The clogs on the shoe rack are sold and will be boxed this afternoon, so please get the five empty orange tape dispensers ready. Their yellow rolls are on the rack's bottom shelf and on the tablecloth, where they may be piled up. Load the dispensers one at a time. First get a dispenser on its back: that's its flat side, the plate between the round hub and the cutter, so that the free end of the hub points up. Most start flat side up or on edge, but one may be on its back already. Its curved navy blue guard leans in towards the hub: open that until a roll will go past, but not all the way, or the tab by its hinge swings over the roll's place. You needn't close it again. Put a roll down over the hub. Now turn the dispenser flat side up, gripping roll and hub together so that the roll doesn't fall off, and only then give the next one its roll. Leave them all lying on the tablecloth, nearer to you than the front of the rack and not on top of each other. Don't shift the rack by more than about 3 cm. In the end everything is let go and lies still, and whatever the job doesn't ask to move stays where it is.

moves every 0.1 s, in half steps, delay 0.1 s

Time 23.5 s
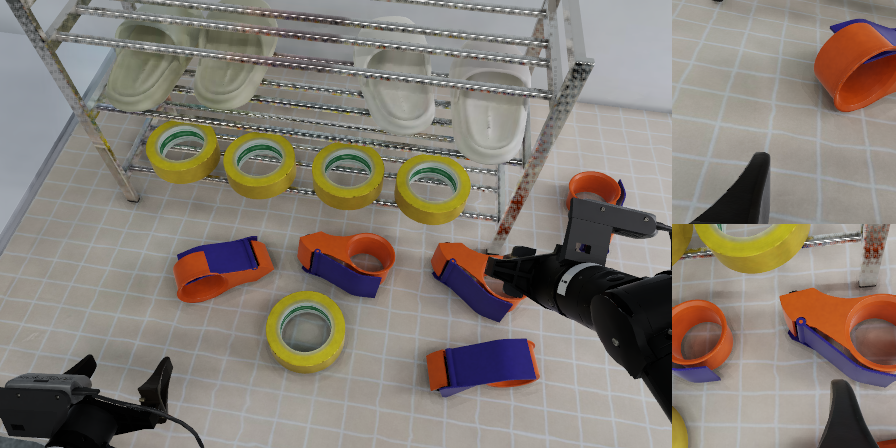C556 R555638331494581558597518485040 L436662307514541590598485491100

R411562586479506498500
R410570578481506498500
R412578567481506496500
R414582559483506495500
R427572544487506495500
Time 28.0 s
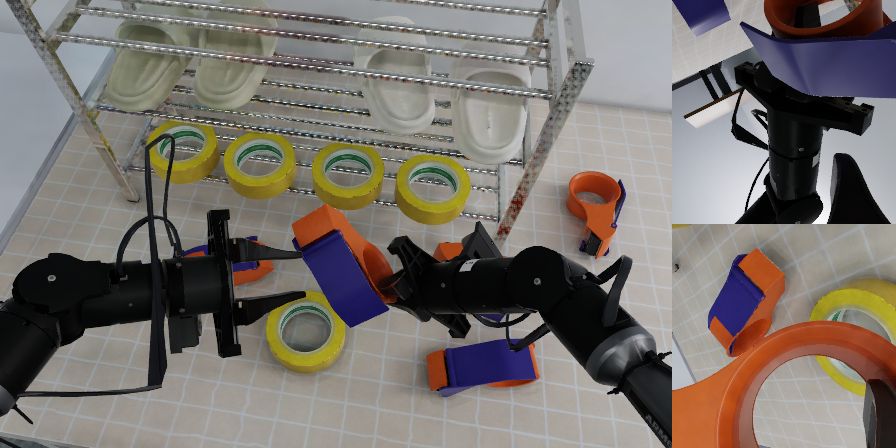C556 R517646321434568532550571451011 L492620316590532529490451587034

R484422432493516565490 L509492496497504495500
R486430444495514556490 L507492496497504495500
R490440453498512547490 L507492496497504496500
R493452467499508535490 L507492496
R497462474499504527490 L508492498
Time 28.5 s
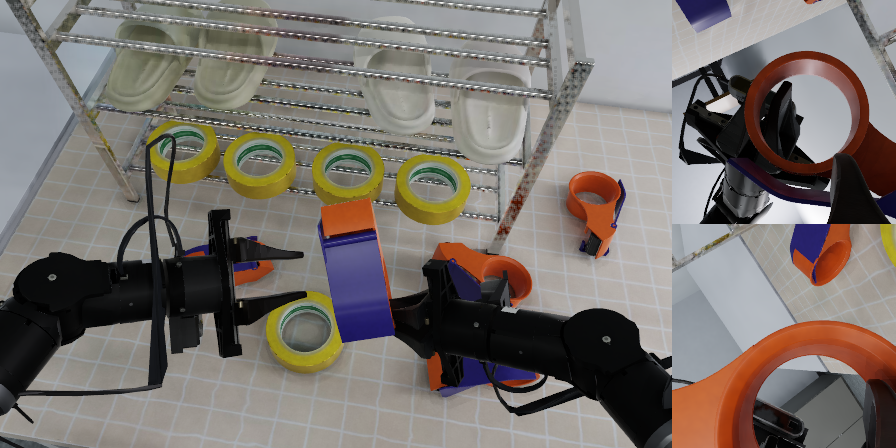C556 R514635310418543538516580443011 L493620316590532528490452587034

R498470482502502518490 L508492498
R499474486503502514490 L507492496
R498480490504500509490 L507492496
R499482494504500507490 L505494497
R499484496505498505490 L505494497
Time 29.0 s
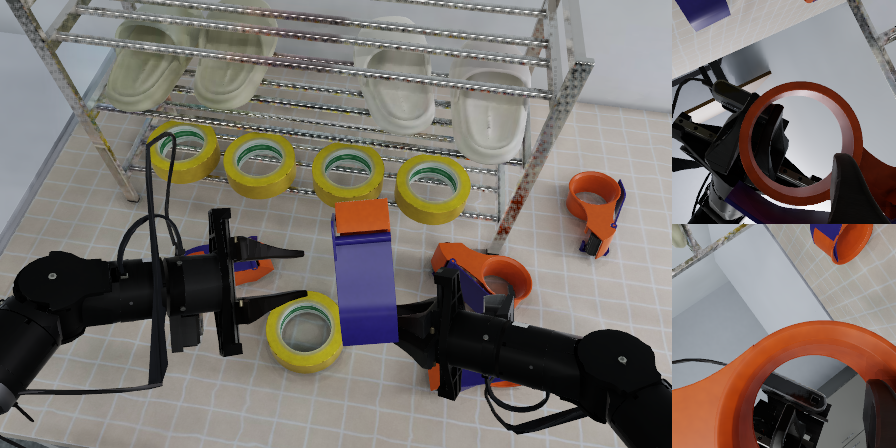C556 R514633308416538539509580441011 L493620316590532528490452587034

R499486494 L505494497
R499486494 L505494497
R499486496 L505494497
R499486496 L505494497
R499486496 L505494497
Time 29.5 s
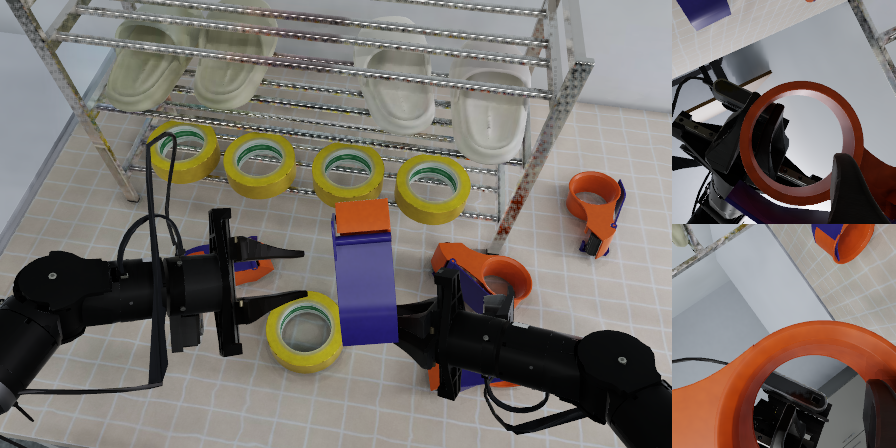C556 R514633308416538539509581442011 L493620316591532528490452587034

R499486496 L504496499
R499486496 L504498499
R499486494
R501488496 L502496500
R502492498
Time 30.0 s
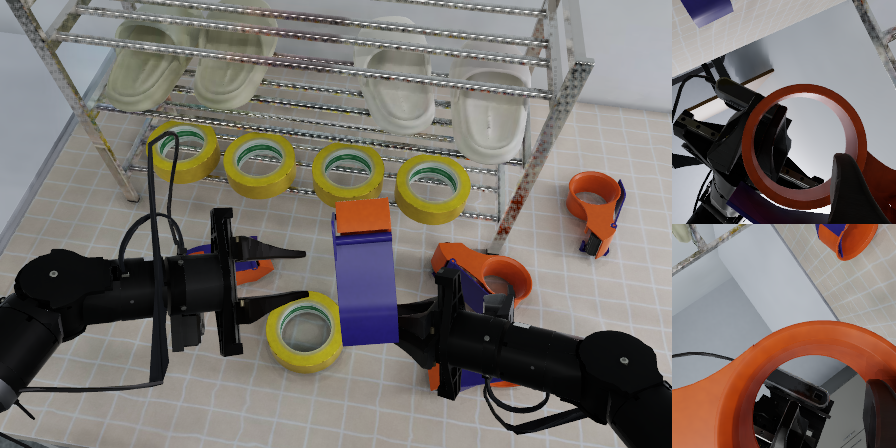C556 R514632308415536539508582443011 L493620316591532527491452587034

R502494498
R500496498
R500496498
R500496498
R500496498
R500496498
R500496498
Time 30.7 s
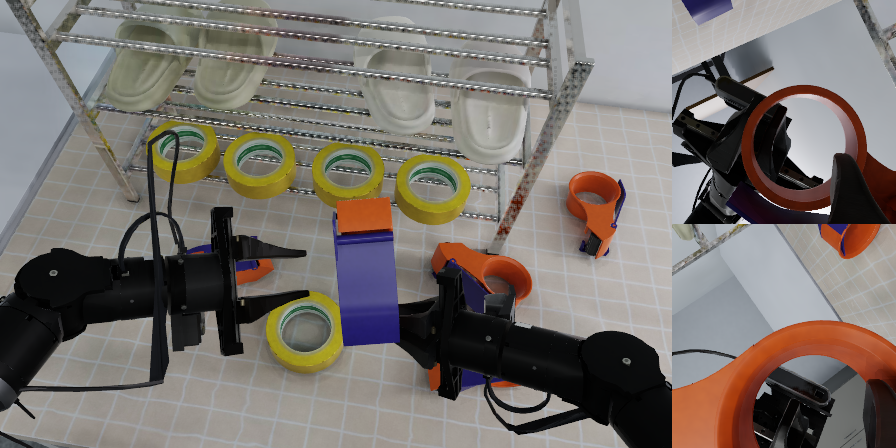C556 R514631308415536539508582443011 L493619316591531527491453588034

hold
hold
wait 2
L513500503502500500500
L528500506504500499500
L546500513508500498500
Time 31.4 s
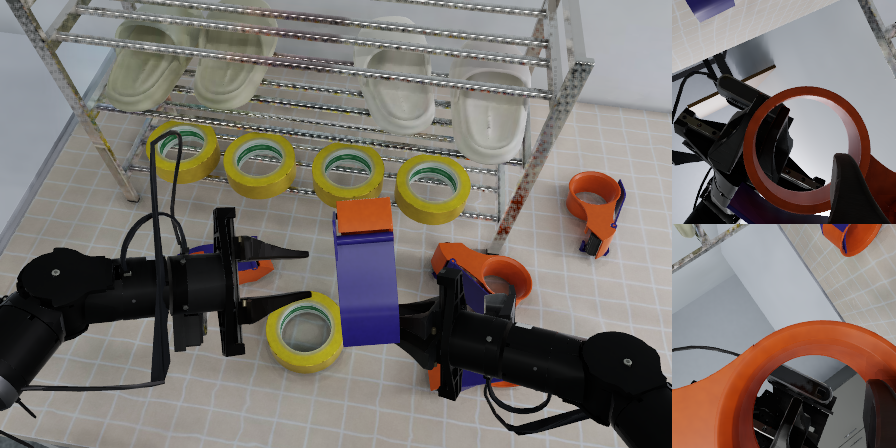C556 R514631308415535539508582443011 L495619315592531525492453588034

L555502521510498500500
L555502521510498500500
L549504519506496501500
L538504515506496501500
L531502510
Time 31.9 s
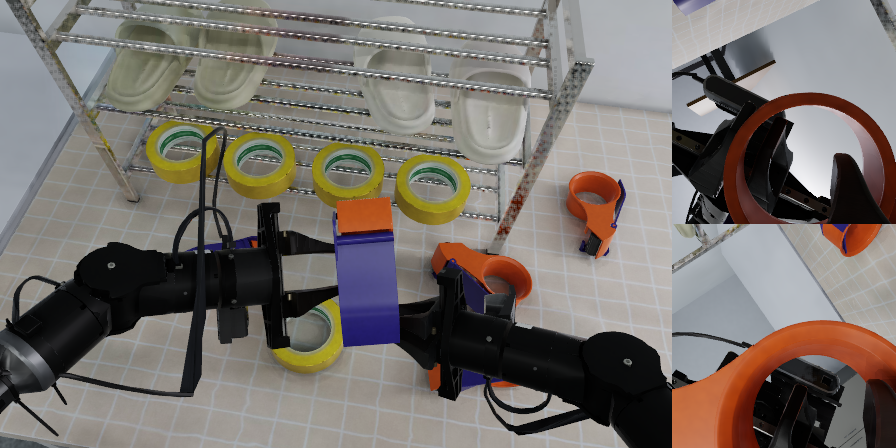C556 R514631308415535539508582443011 L507620318592529526491451587034

L524502507
L520502506
L509502506502498502466
L503500505502498502466
L501500506502498502482
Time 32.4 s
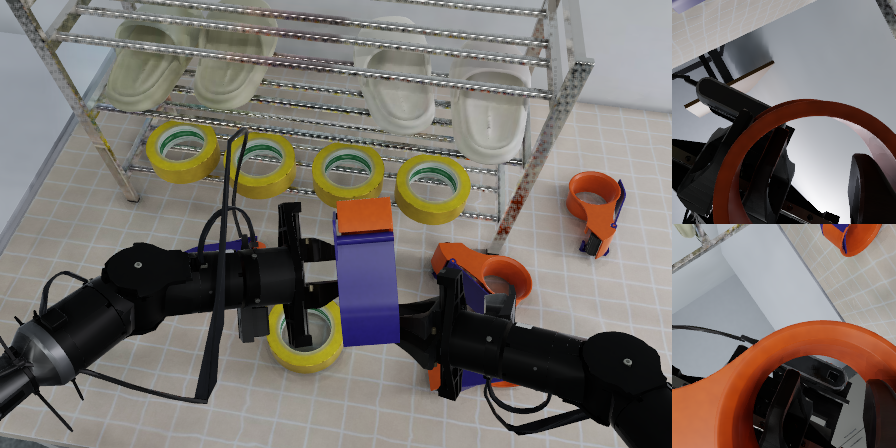C556 R514631308415535539508582444011 L510620319592529526491451587010

L499500504505498503491
L499500504505498503492
L499500504504498501492
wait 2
L499502504
L499502504
R500506498498500498525 L498494502
R502514498495500497525 L500488502506500499492
R508512498497500496518 L500490502
R512512498 L500490500
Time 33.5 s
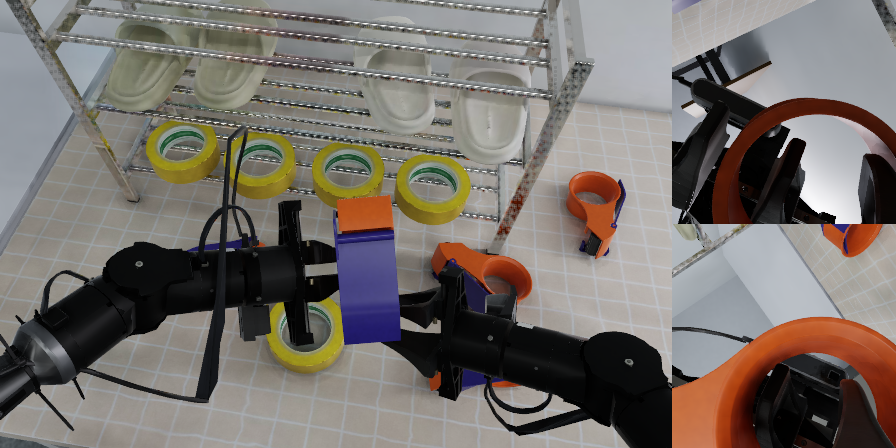C556 R514631308415535539507581442034 L510620319592529527491450586010

R525512495 L496492499
R537512492499500494500 L493494497
R551506489499500494500 L485496497
R559502488 L479496498
R555502491513492483521 L485504495505506505492
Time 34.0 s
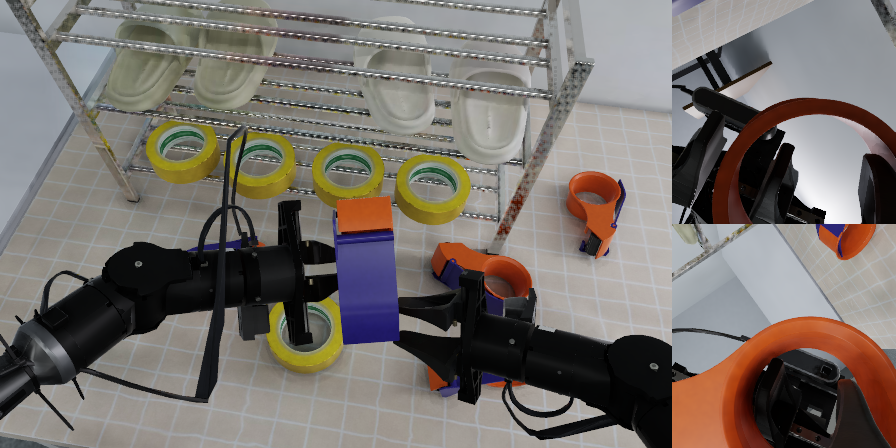C556 R521630306415536540507581442034 L509621320592529527491449586009

R546506495525484470521 L496510491510512510492
R544510497537478460509 L505524483521520520492
R549510498544476454500 L510536480528524529492
R551512498547474451500 L512546479536530535492
R551512498547474450500 L515550474539534539492
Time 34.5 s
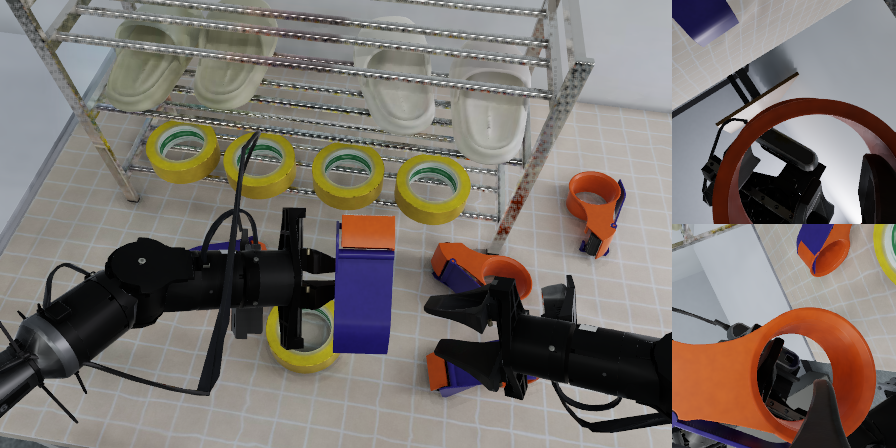C556 R530630305419546537532587462055 L510626317590539520508440579009

R553512499547474450500 L516554476541536541492
R553512501547474450500 L516554476541536542492
R553512501547472450500 L514554479541534542492
R553512501547472450500 L514552481541534542492
R555512501549472449500 L513552483541532541492
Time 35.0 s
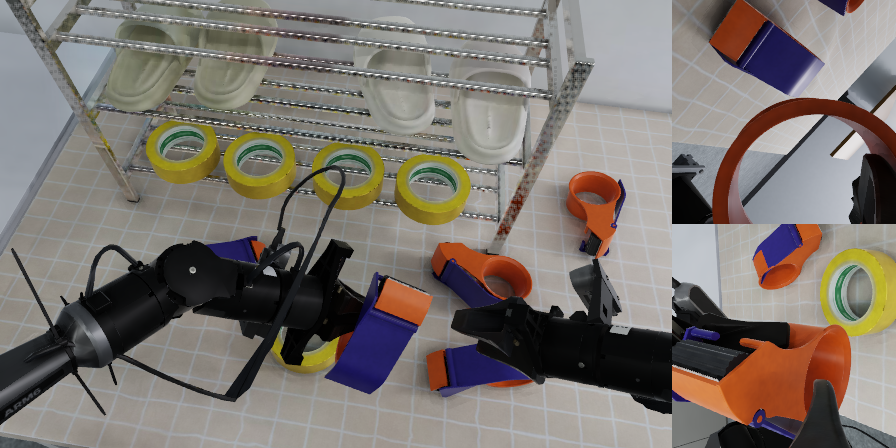C556 R540632304429558539563578497055 L514638311579560509547430554009

R555510501549474449500 L514552487543532538492
R556512503547474450500 L514550489543532538492
R556514503545474450500 L516548490545532538492
R556514503545474450500 L516546489545532538492
R555516501545474450500 L516546489543532538492
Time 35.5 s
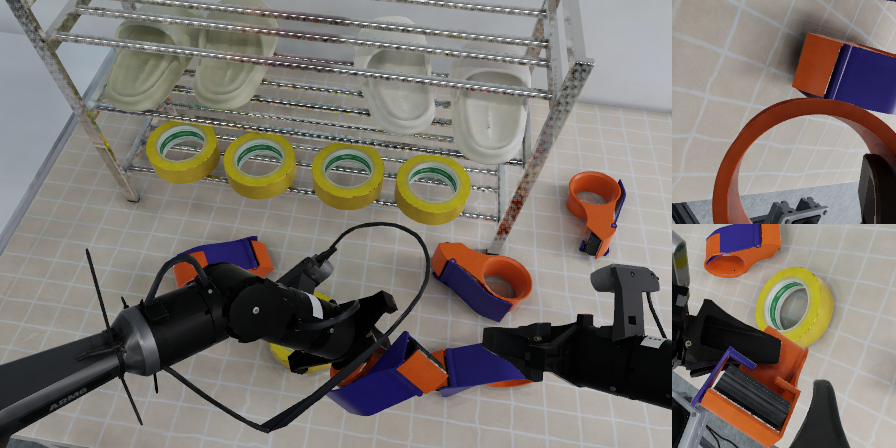C556 R549632303440565547580550532055 L517651305561579508577439520009

R556516503545476450500 L516546490543532538492
R558514506545476450500 L516546490543532538492
R551510508540480457500 L514546489543534538492
R545508509534484464500 L514546489543534538492
R535508509525490472500 L514542491540532535492
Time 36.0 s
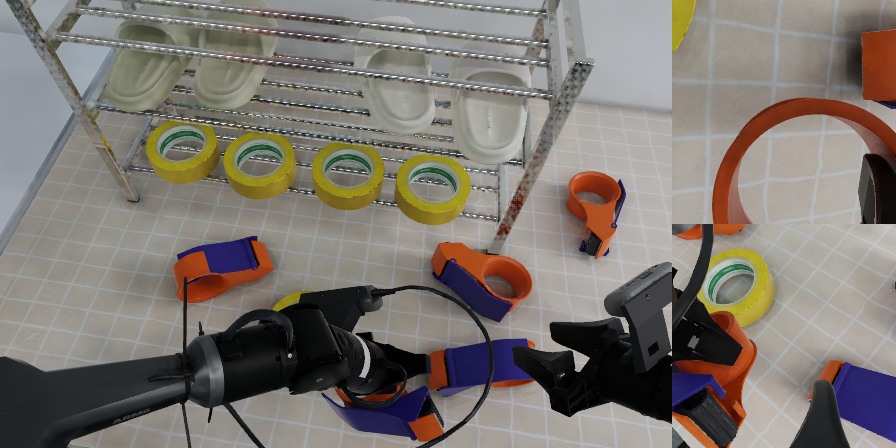C556 R558634302450567555582515556055 L520663300539590518592463485009

R526506509520494479500 L515538493537530531492
R520504510515498485500 L514532497534526526492
R518504509512500487500 L512528500529522523492
R516504509509502492500 L512528500524518516492
R514504509505502495500 L510530500521514512492
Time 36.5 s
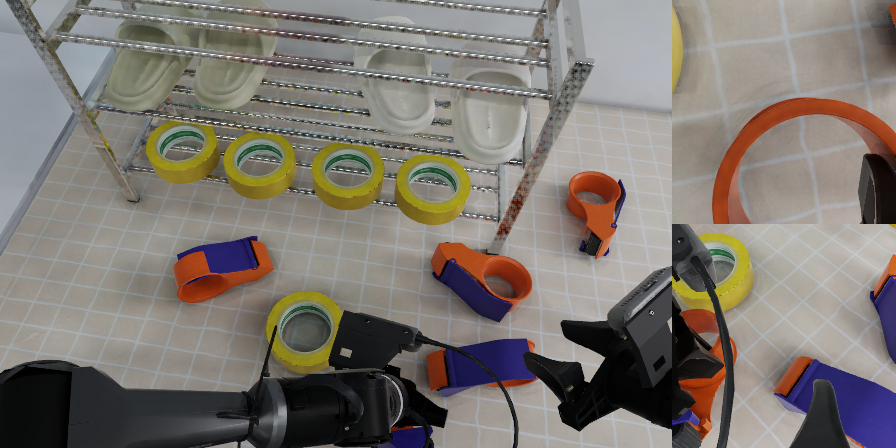C556 R560634302453566558580504560055 L522673298524592529592488462009

R514504509503502495500 L509528502516510509492
R512504510503504495500 L505530503513508505492
R512504510503504495500 L503526504509506504492
R510504510 L502524502507506503492
R510504510 L500518502507506503492
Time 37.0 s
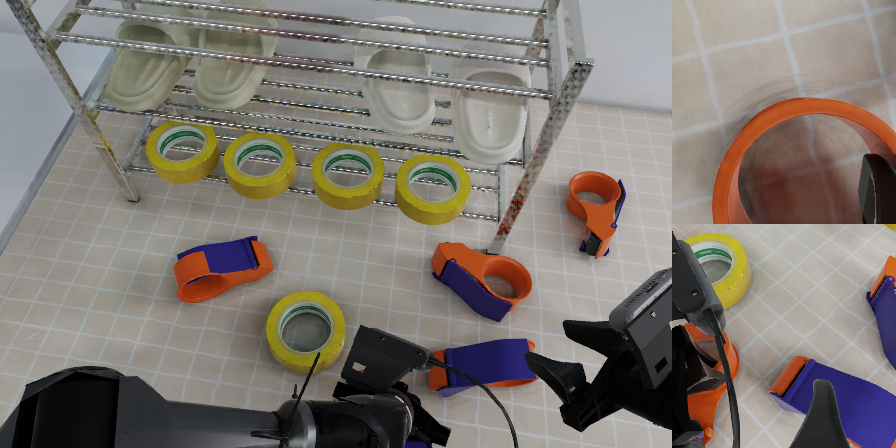C556 R560634302453566559580503560055 L523679297520592534591496458009

R510504510 L500516500506506501492
R512504508 L500508502504504499492
R512504508
R509504506 L501498504504504499526
R507504505 L501498504504504499526
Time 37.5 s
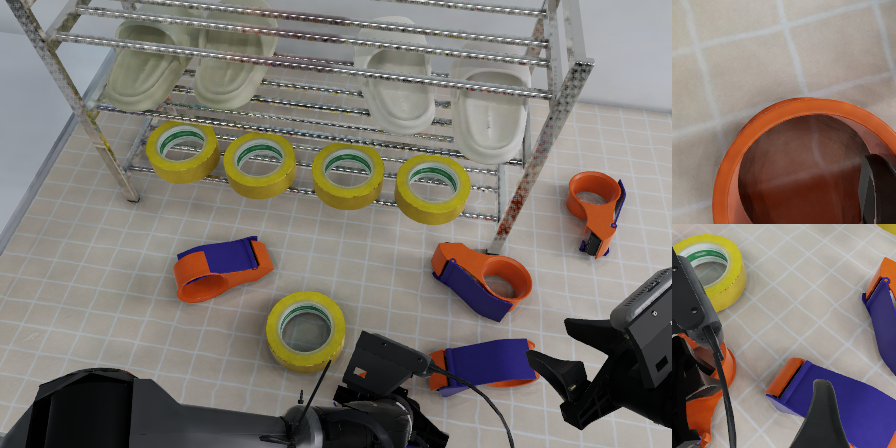C556 R560634302454565560580502560055 L523682297519592535590497457016

R499498494499498496500 L501498504504504497517
R490492482 L501498504
R475482456495494497500 L499480504504502497500
R460476437493490497500 L495460505505500497500
R441488420481482496500 L476438513505496497500
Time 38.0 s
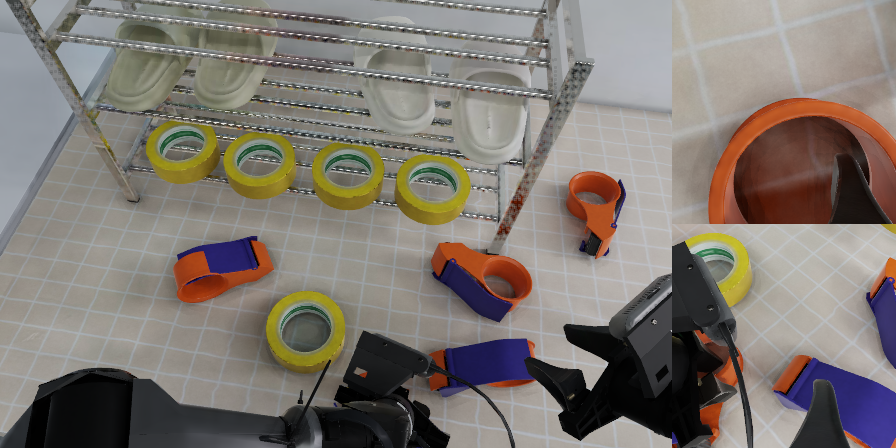C556 R557631297453566558579502561055 L523680297521591535590496456033

R425500411473476495500 L459420521507492496500
R413532434462470492500 L425428544509482496519
R408556462457466489500 L397446566510474500519
R401570476459464482500 L376472581511470502510
R396580483465464477500 L371484588513468503500
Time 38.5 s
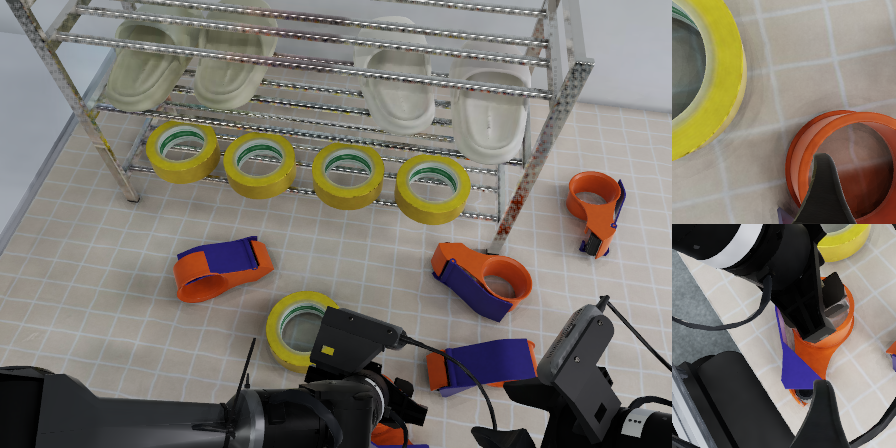C556 R539635283446578531564515576055 L513668303520590540594495465051

R398584499474464473500 L373490586515468501500
R401588516480466471500 L376490583515470501500
R423590553487470476500 L396492569513476501500
R443590581494476481500 L418492556511482502500
R466576583499482486500 L441492541508488500500
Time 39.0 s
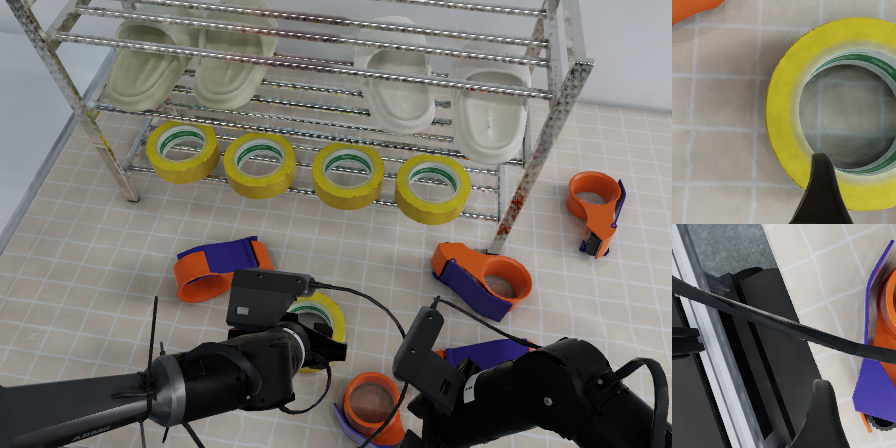C556 R519656285458591497546524586055 L486667319506587549599499489052

R478564572502484489500 L455494532508492500500
R489546553503488493500 L468494523508496500500
R493536544503492495500 L475494517506498501500
R497528535504494497500 L484494511
R500522529 L489496508
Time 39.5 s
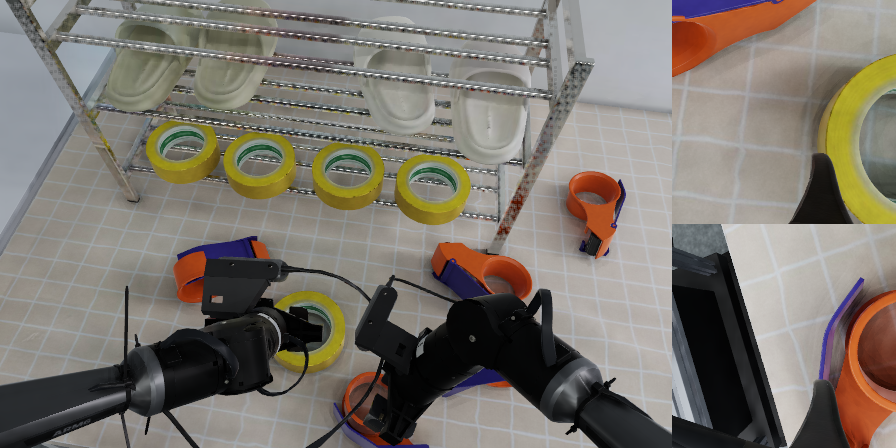C556 R515665294463592492540524588055 L481666323504586551600499494052

R501514522 L493496506
R500510518 L493496506
R501506516 L493496506
R501506514 L493496506
R501506514 L493496506
R501506514 L493498506
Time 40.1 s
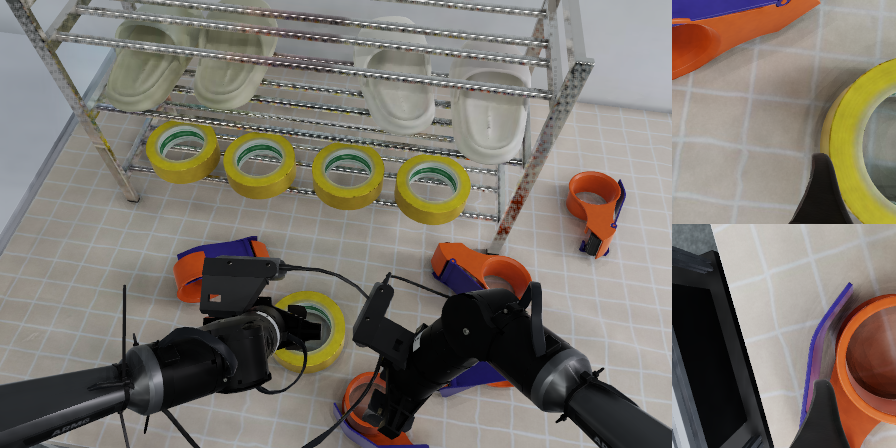C556 R515666295463593492540524589055 L480666323504586551600499494052

R501506514 L495498505
R501506514 L496498503
R500506510
R501504506
hold
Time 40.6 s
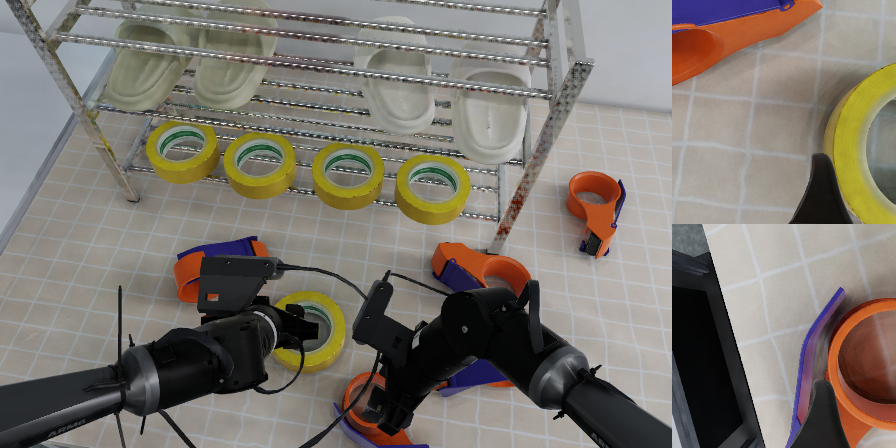C556 R515667297463593493540522589055 L480666324504585552600499493052

hold
hold
hold
hold
hold
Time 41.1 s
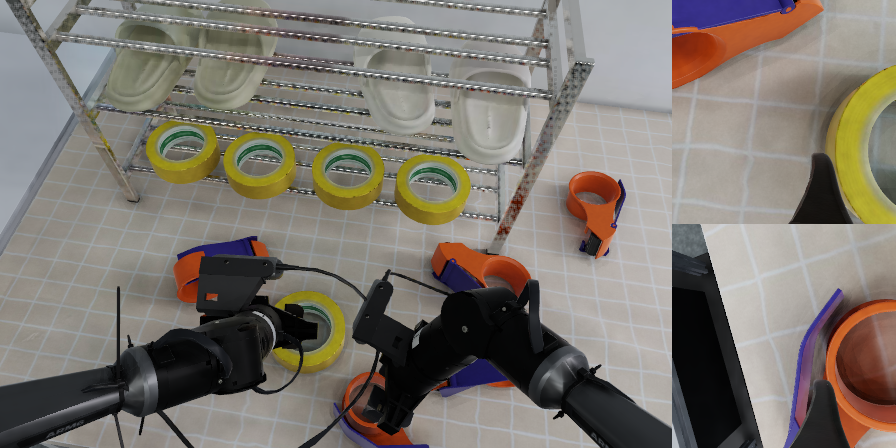C556 R515667297463593493539522589055 L479666324504585552600499493052

R494514499 L501514504
R487526499500502502500 L502528508500498500500
R485538495 L503550514500496502500
R483544489499502504500 L503566516498494502500
R485540487 L503566514
R487536488 L503556514
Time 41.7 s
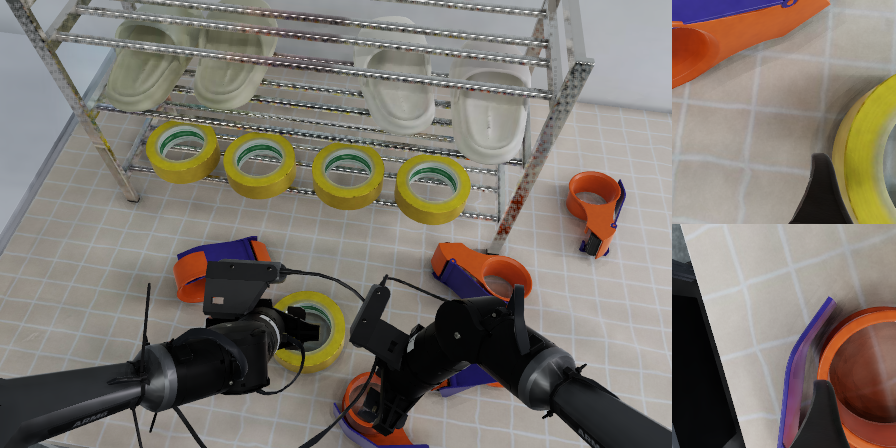C556 R514673298462592495541521589055 L480673326503585553600500493052

R490528490 L502546510
R492522489 L502538508
R494514489 L501532504
R493508487 L499528504
R490502482498502500515 L498522502498496500460
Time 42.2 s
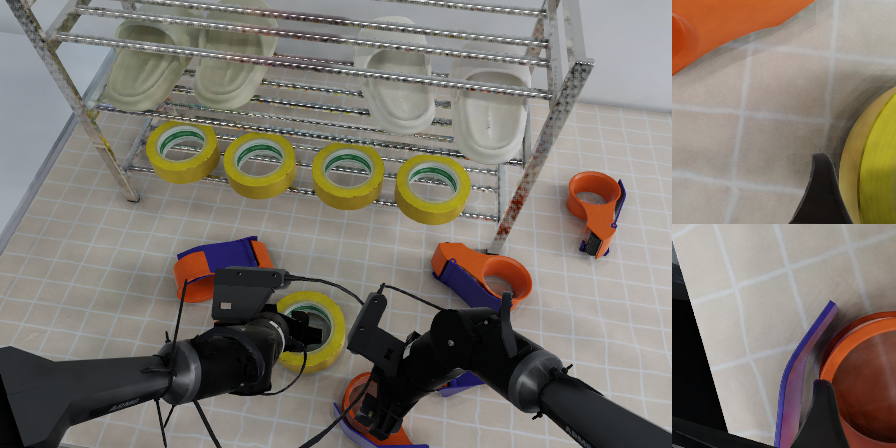C556 R513677298461592496541521589055 L481681328504585553600499493052

R489502478498502502515 L498518502498496500460
R489502476498502502517 L496514501498496500463
R489500478498502502511 L498512498498496500478
R489498478498502500516 L498512498498498500478
R491498477498504500511 L496512499498498500478
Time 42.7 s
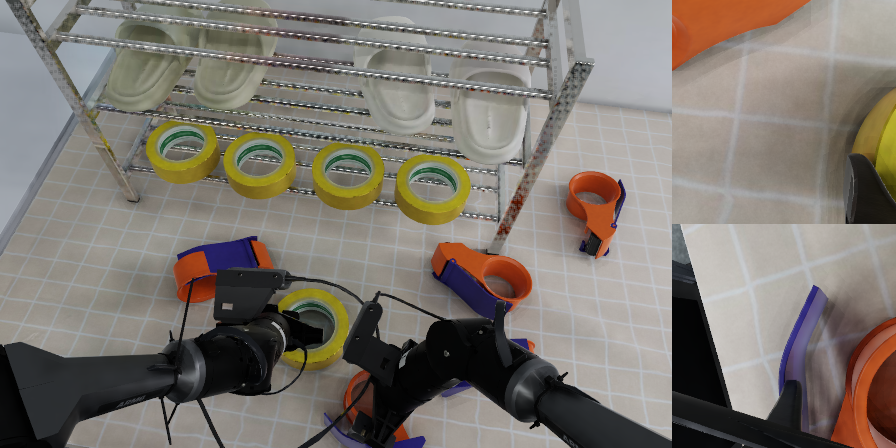C556 R512678295461592495540521589084 L481682329504585553600499494023

R494498483498504500505 L498508500
R495498487 L498504500
R496492491498500502488 L498502502500498500490
R498490490498500500488 L501498504
R500474490500502502494 L502482502502496498490
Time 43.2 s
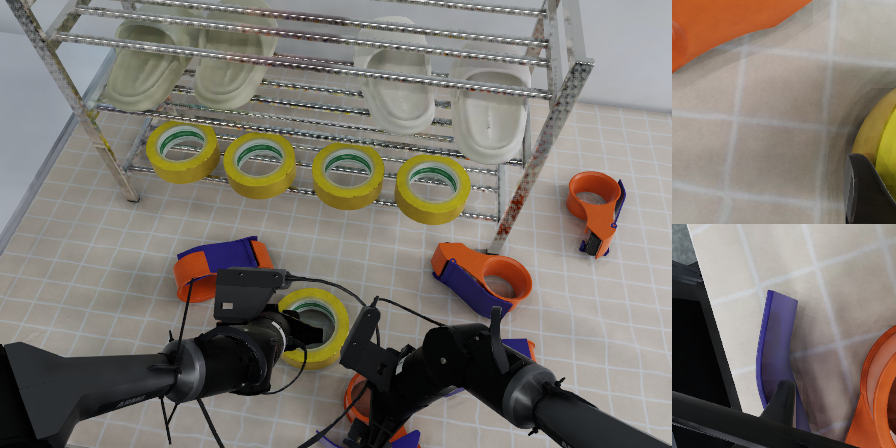C556 R511679294461592495541522589078 L481682329505584553600499493023

R504458489 L502466502
R526434487505508505500 L511426492503496493490
R545418482509514506500 L519392484502494489490
R583414487519526510474 L537378450498496480490
R610420490524536516474 L544382417492498473490
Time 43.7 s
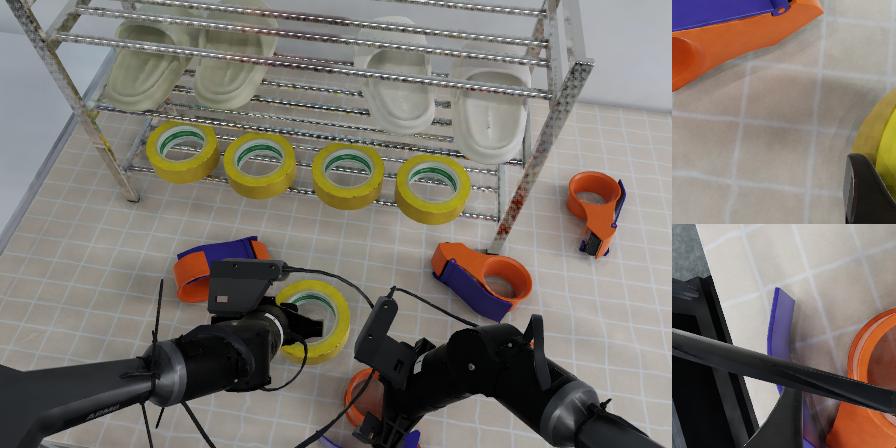C556 R517665294457590507547516587065 L483668326507584555600496494023

R629430490528540519486 L553412389483500465490
R633434489531540520500 L558436374475502458490
R629436494533540520500 L566482405473502457490
R625436493533540520500 L571514438473500457490
R600448490528530517500 L561528469478500464490
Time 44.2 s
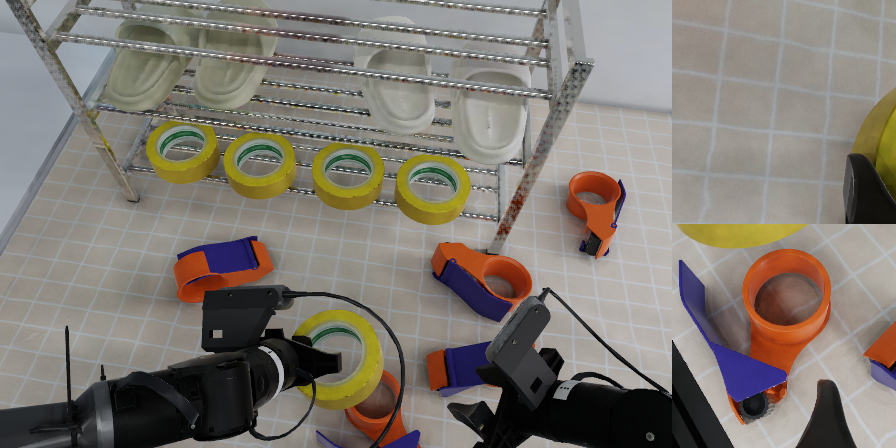C556 R547651295454578542571504570051 L493659306528586543596472494023

R575458487524522516500 L552526485484498471490
R544470487517512511500 L538516494489496478490
R526476488512508510500 L530508498492496483490
R510484490508504509500 L522502499493496487490
R504488489506502507500 L518498498496496491490
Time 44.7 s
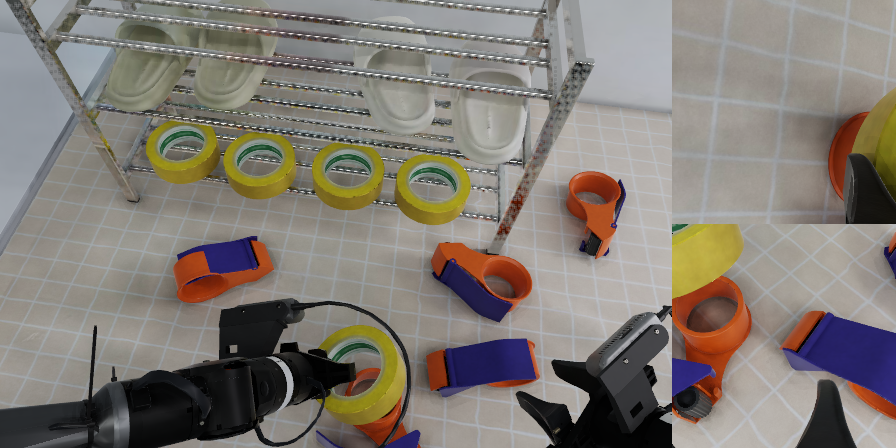C556 R560644294457569559580499559051 L498664305538585537592461496023

R496494489501498506500 L514496499496498493490
R490498490 L512496498496498493490
R488498490 L514494499496498493490
R488498492 L514494499499498494490
R488498492 L514494499499498494490
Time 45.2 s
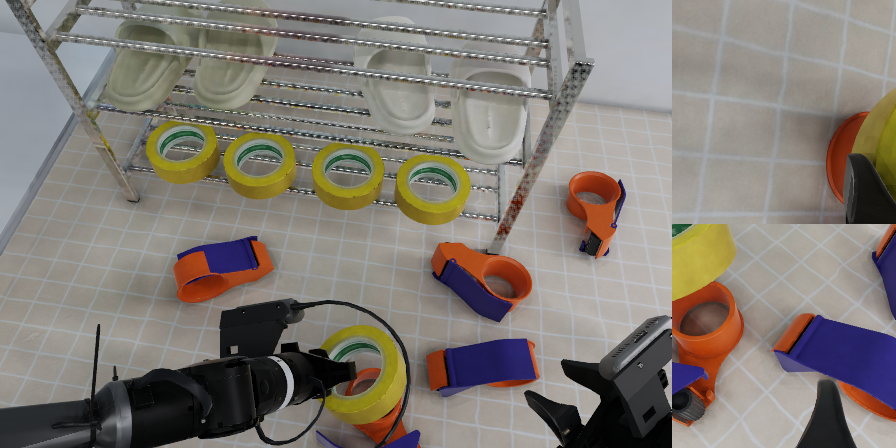C556 R561643294457568560581499559051 L498664305538585537592460497023

R488498492 L514494499499498494490
R488498492 L513492501499498494490
R488498492 L513492501499500494490
R491498494 L513492501
R493500495 L514492499
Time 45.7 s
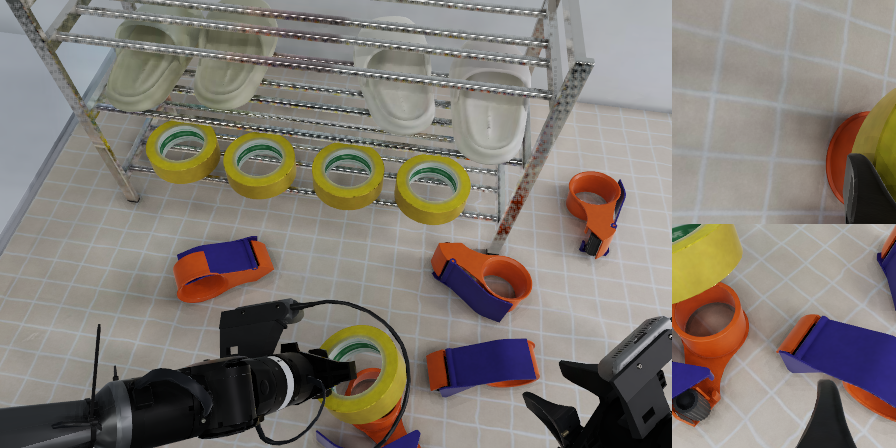C556 R560643293456568559580500560051 L498664305538585537592460497023

R495500497 L514492499499498494490
L514492499499498494490
L514492499499498494490
L513492501499498494490
L513492501499498494490
L512492500499500494490
L512498500499498496490
L512506498
L512514498499494496490
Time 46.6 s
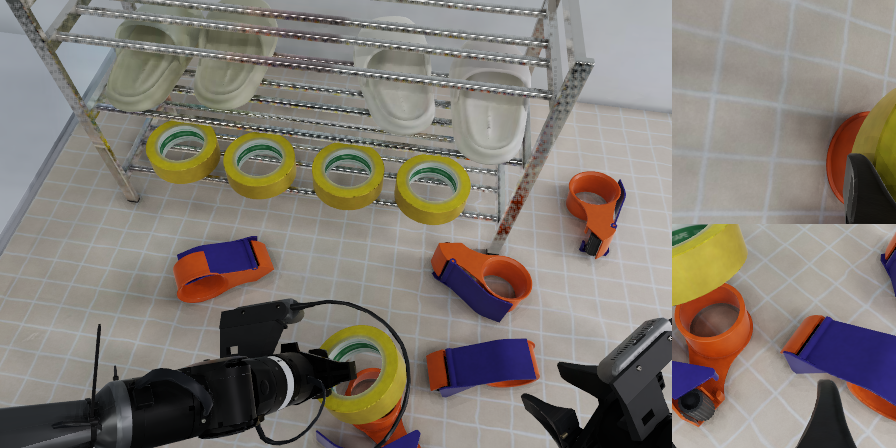C556 R560643293456567559580500560051 L498665305537585537592461498023

L513520495500492498490
L515518493500492498490
L517514492499494496490
L515518495499496496490
L514524497
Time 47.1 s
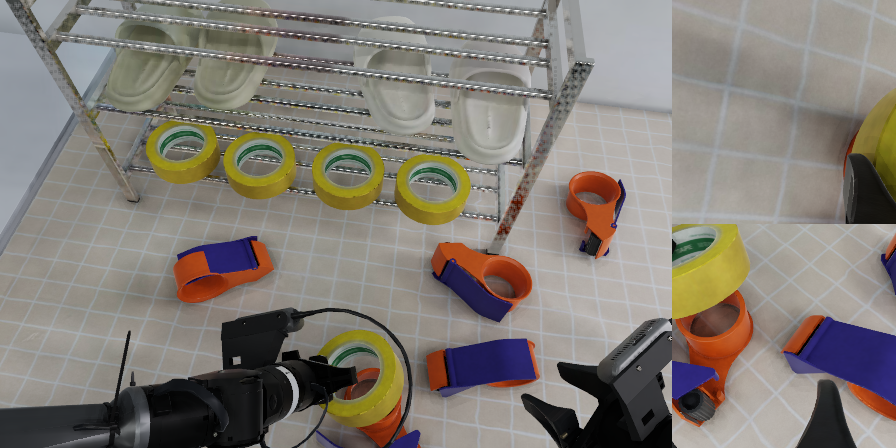C556 R560643293456567559580500560051 L498670304534586539593462503023

L514524497
L515522495
L524510495499500494490
L531502494498500492490
L533496491499500494490
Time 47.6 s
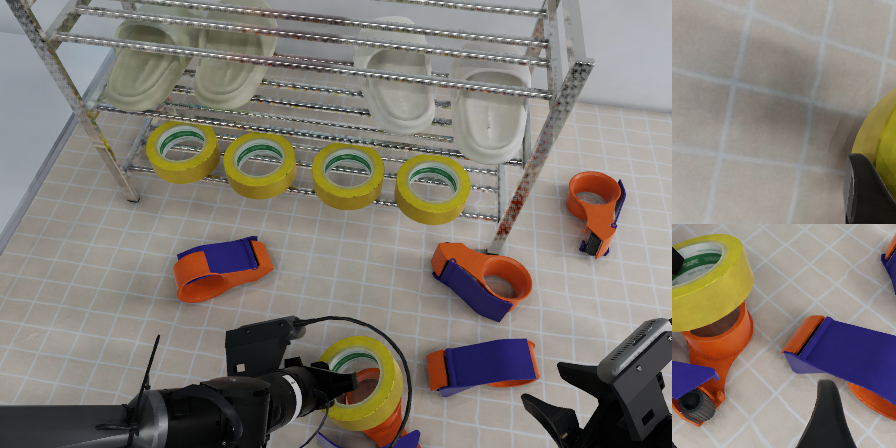C556 R560643293456567559580500560051 L498675304533586539593463503023

L533492493
L534488495501504496490
L532488497504506497490
L531488502507516503490
L530488506512524508490
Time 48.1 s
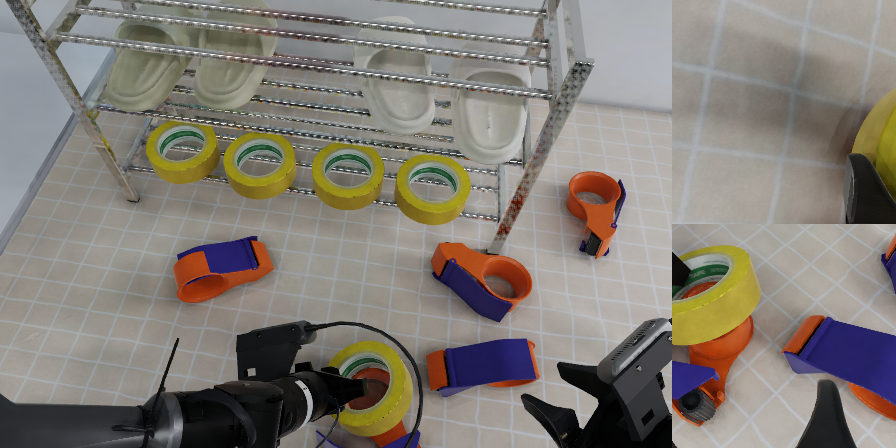C556 R560643293455567559580500560051 L502675303534586538593463500023

L531486510517536513490
L531486512517542513490
L531486514519548514490
L533488514522548516490
L533490512519548514490
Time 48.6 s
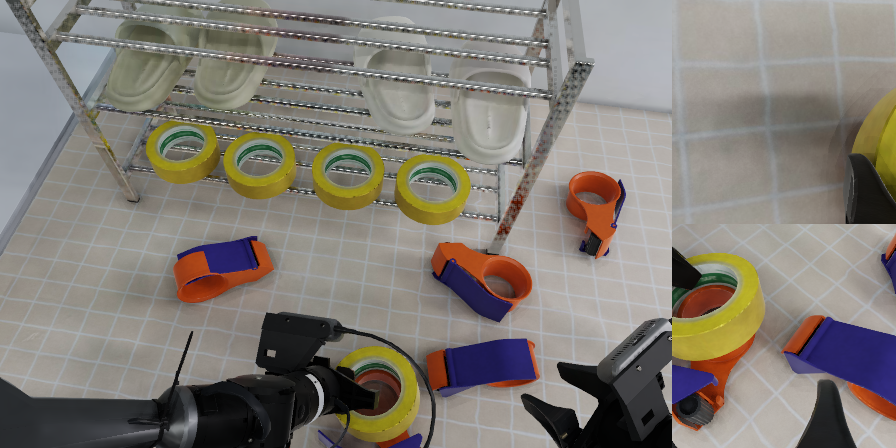C556 R560643293455567559580500560051 L505675305534586538592478467023

L533490512519546514490
L535490511519544512490
L535492509517542511490
L532490508514536509490
L530488508514532507490
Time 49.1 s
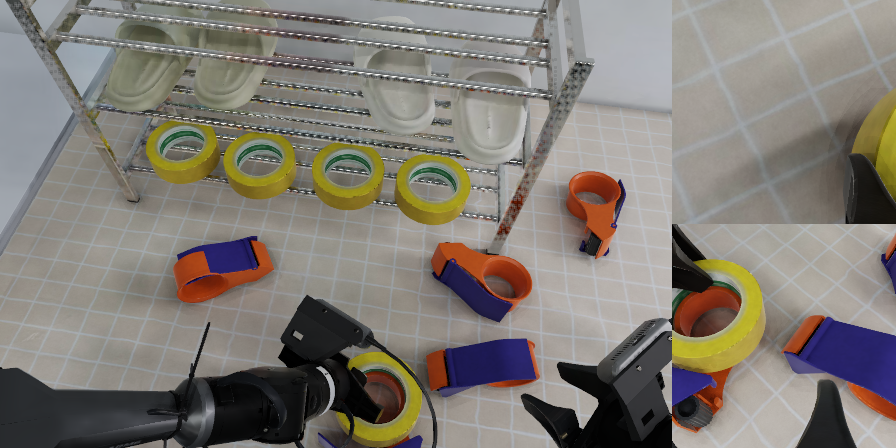C556 R560643293455567559580500560051 L508675307534586538578497437023

L526488505509520502490
L519488504504508497490
L517490503
L516490501499498494490
L514494499497498495527
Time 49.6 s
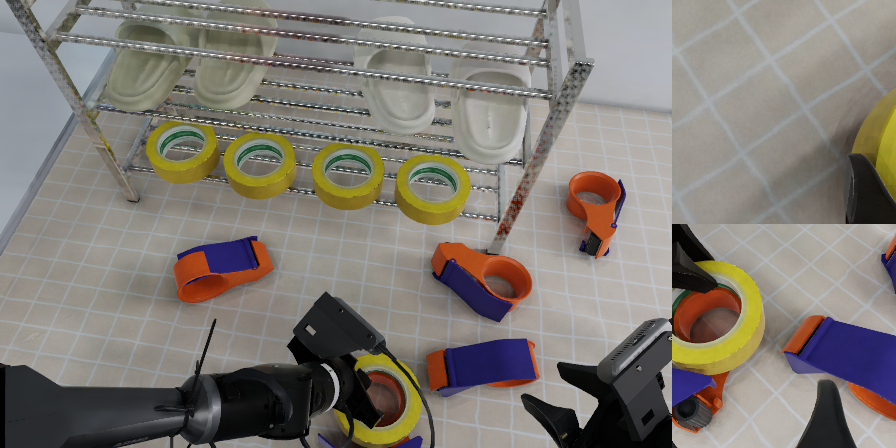C556 R560643293455567559580500560051 L509675307535586538572502430023

L510500498497498496527
L506504499496496499521
L502510498496496501500
L502508498
L502506498
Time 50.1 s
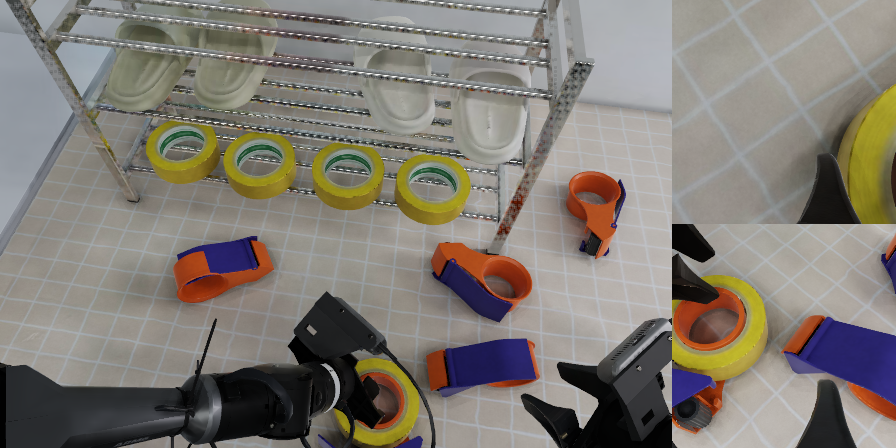C556 R560643293455567559580500560051 L509675307535586538572502430048

L509500496494490501500
L518492496492482502500
L537484490489468504500
L551482479485458505500
L562486463483446506500
L564492452481438506500
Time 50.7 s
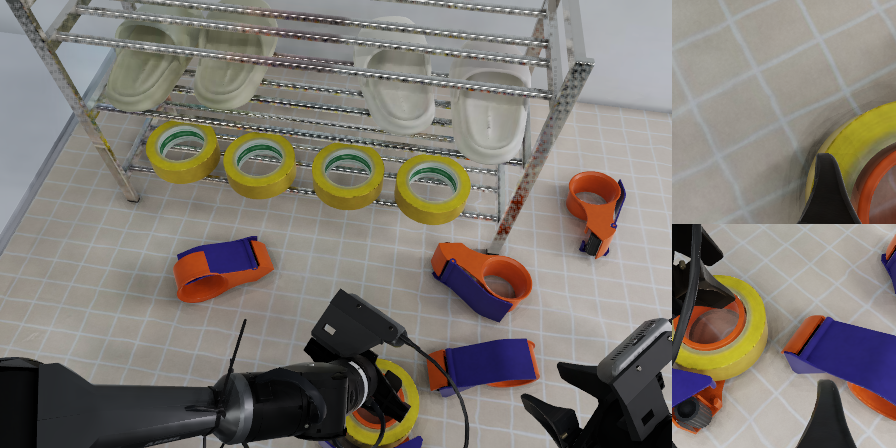C556 R560643293455567559580500560051 L517672306525588540584500445048

L553498448485444505500
L541502451489452504500
L526504458493462506500
L517504466493470504500
L511504473495480503500
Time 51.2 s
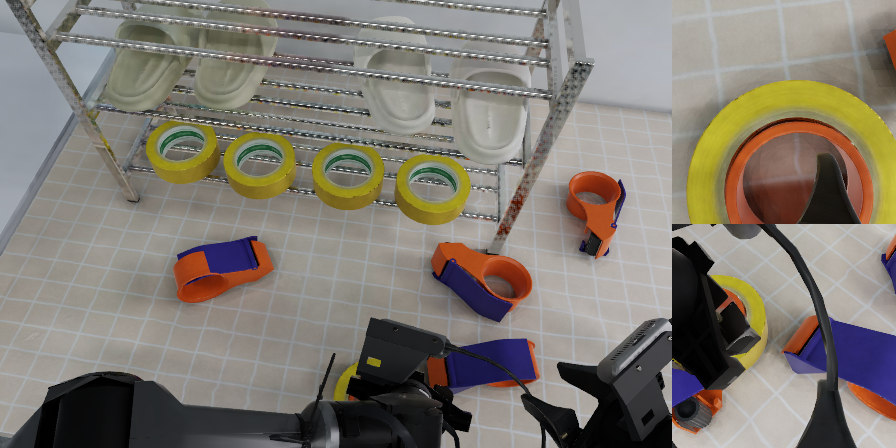C556 R560643293455567559580500560051 L526671299513590541596500471048

L508504478495484503500
L505504483496490503500
L501506485496494503500
L500506488
L502504489
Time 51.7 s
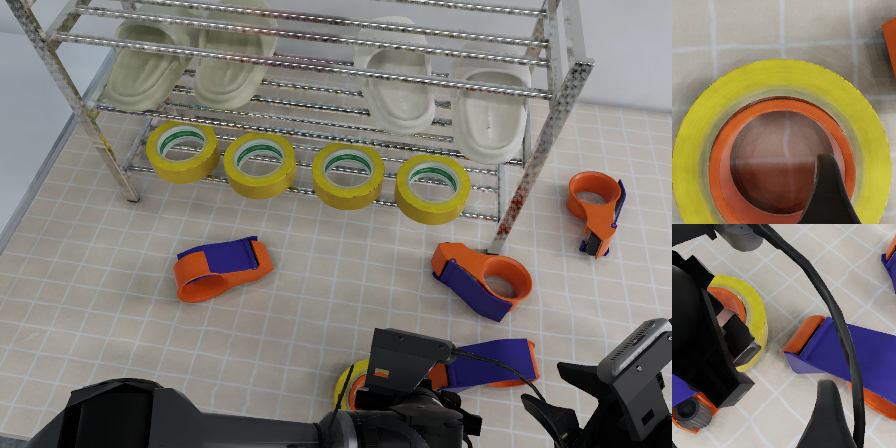C556 R560643293455567559580500560051 L528671297509591540597500477048

L502504489
L500504490
L500506490
L500504490
L500504490
L500506490
L500506490
L500506490
L500504490
L500520490494498499500
L498532492494502499500
L497544496493502497500
L498552500493502497500
L499546504
L501540504
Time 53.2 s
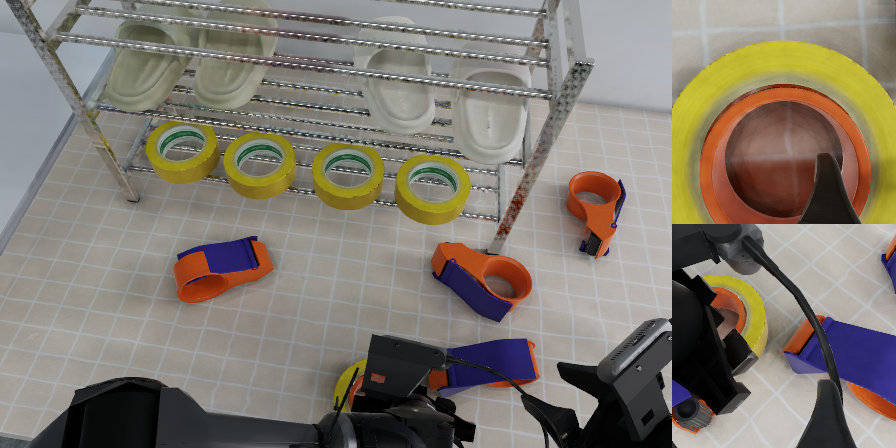C556 R560643293455567559580500560051 L527678296511592538597499475048

L501532504
L499526504
R511488502502508500506 L498522502500500500460
R521476502504514499506 L499518504500500502460
R541450502508528498500 L499512504500500502467
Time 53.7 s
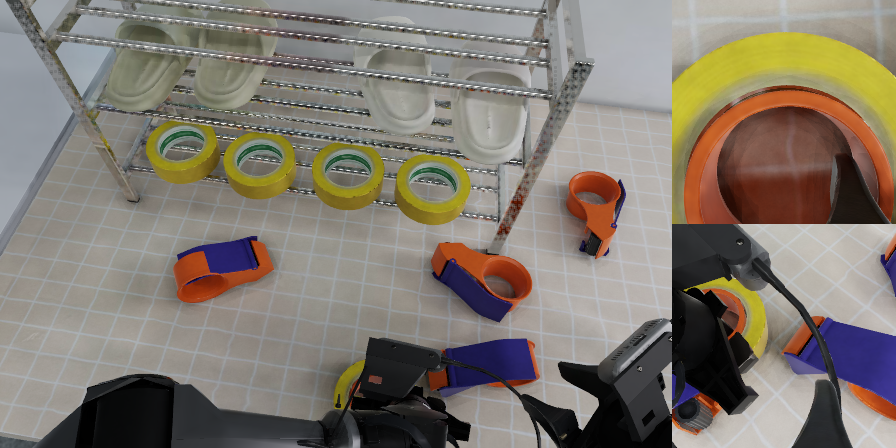C556 R560642293456567560581501559055 L527682297511592537597498476032

R561428500510542498500 L498512502500498502472
R574408491512554498500 L498512502500500502472
R580400481514562497500 L498512502500500502472
R575398468516566499500 L503496504500498500490
R569398457516568499500 L507478505502500498490
